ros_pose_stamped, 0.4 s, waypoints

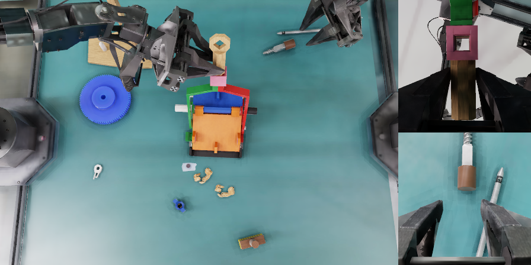R 246 -227 46, -19 57 -80, 95 32 0, 35. L 99 -12 219, -20 -86 -46, 95 -5 -31, 21. Camera -156 -7 792, 22 4 -97, 0 -100 -5
right_pose: {position: {x: 0.2463, y: -0.2270, z: 0.0463}, orientation: {x: -0.554, y: -0.770, z: -0.184, w: 0.257}}
right_gripper: {position: 0.0355}
left_pose: {position: {x: 0.0989, y: -0.0122, z: 0.2186}, orientation: {x: 0.564, y: 0.643, z: -0.457, w: 0.246}}
left_gripper: {position: 0.0207}

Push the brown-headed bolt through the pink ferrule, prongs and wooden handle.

right_pose: {position: {x: 0.2509, y: -0.2224, z: 0.0513}, orientation: {x: -0.552, y: -0.768, z: -0.194, w: 0.259}}
left_pose: {position: {x: 0.0989, y: -0.0122, z: 0.2186}, orientation: {x: 0.564, y: 0.642, z: -0.457, w: 0.246}}
left_gripper: {position: 0.0000}
